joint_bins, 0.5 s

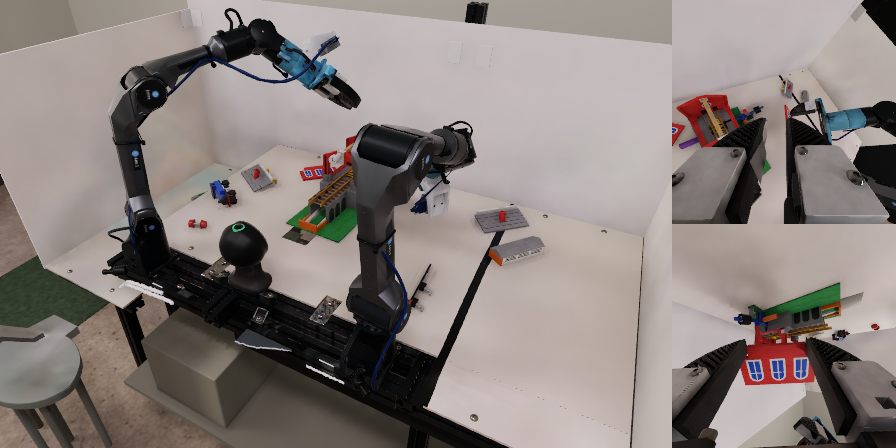R joints -9 84 -55 55 54 85, 346 -165 297, 42 61 -67, -84 53 -4, 78. L joints -31 96 -101 -29 53 5, 375 -31 457, 43 -68 -59, -56 -72 42, 23. Camera -543 -509 840, 71 40 -57, 49 -87 0

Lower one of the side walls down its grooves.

146 126 129 165 118 120 101 128 129 127 128 130 128 59
